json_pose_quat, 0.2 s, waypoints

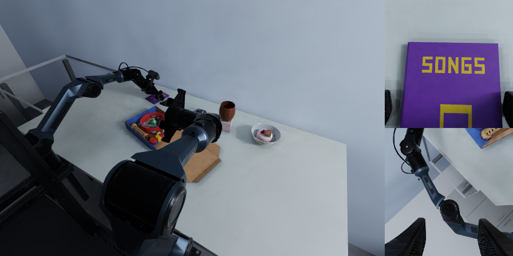R 269 -81 269, 27 90 -34, -70 -6 -71, 45. L 634 280 17, 55 -10 -83, -18 -98 0, 99. Camera -109 -429 657, 63 39 -67, 52 -85 0
{"right": {"position": [0.269, -0.081, 0.269], "rotation": [0.562, -0.718, 0.393, 0.120], "gripper": 0.045}, "left": {"position": [0.634, 0.280, 0.017], "rotation": [0.024, 0.952, -0.085, 0.293], "gripper": 0.099}}

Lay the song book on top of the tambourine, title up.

{"right": {"position": [0.270, -0.081, 0.269], "rotation": [0.562, -0.718, 0.392, 0.120], "gripper": 0.046}, "left": {"position": [0.635, 0.275, 0.011], "rotation": [0.028, 0.951, -0.090, 0.294], "gripper": 0.100}}
